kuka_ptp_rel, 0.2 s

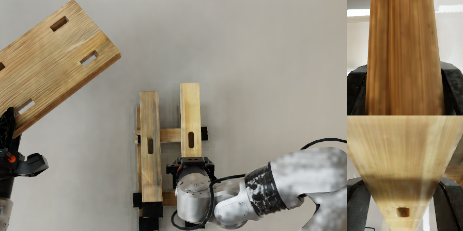R joints -83 -37 104 -32 -42 25 74, 262 -38 68, 50 -2 -87, 1 100 -2, 35. L joints -52 84 -108 -6 -7 9 59, 339 258 134, 98 -17 -1, -1 0 -100, 26. Camera 91 0 948, 28 -1 -96, -4 -100 0

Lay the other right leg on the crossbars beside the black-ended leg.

R: PTP_REL {A1 0.11, A2 0.22, A3 0.21, A4 0.13, A5 -0.18, A6 0.13, A7 -0.01}
R: GRIP(0.0)
L: GRIP(0.0)
